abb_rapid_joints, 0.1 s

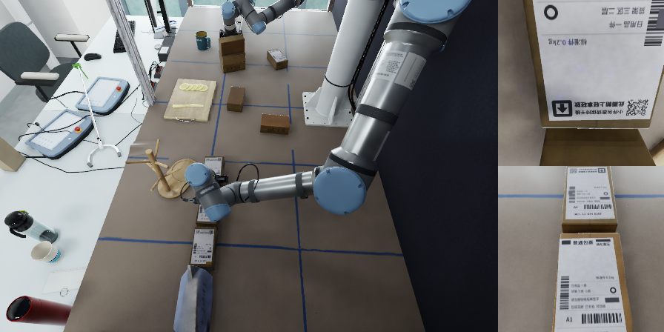R joints 52 -68 90 -104 101 129, 567 -534 80, 0 -49 -87, -100 1 0, 88. L joints -67 -109 -56 -162 -151 -150, 574 542 67, -1 -48 -88, 100 2 -2, 85. Camera 408 1111 1003, 1 -57 -82, -100 -3 1
T_ROB_R: MoveAbsJ [51.9,-68.4,90.4,-104.1,101.2,129.5], vmax, fine, tool0;
T_ROB_R: g_MoveTo 87.8;
T_ROB_L: MoveAbsJ [-66.5,-108.9,-55.7,-161.5,-150.8,-150.0], vmax, fine, tool0;
T_ROB_L: g_MoveTo 85.1;

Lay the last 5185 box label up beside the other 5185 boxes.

T_ROB_L: MoveAbsJ [-66.6,-109.3,-53.9,-164.2,-151.1,-149.4], vmax, fine, tool0;
T_ROB_L: g_MoveTo 45.6;
